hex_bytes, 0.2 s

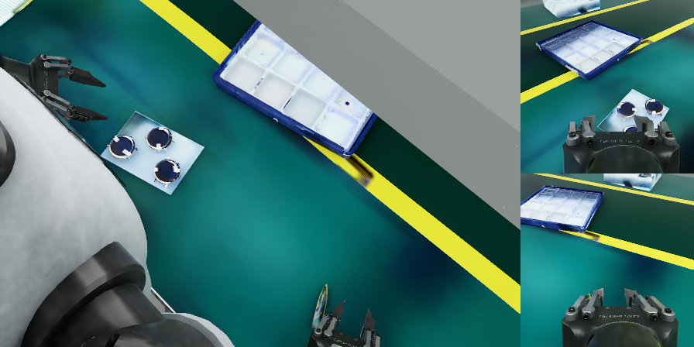R 134 891 215, 28 66 70, 93 -1 -36, 33. L -260 883 556, 75 65 12, 15 1 -99, 61. Camera 985, 0 90 43, 100 0 0

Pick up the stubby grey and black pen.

6E06DB8F58527AD79CAE76F88EF8A475A7DC89D674
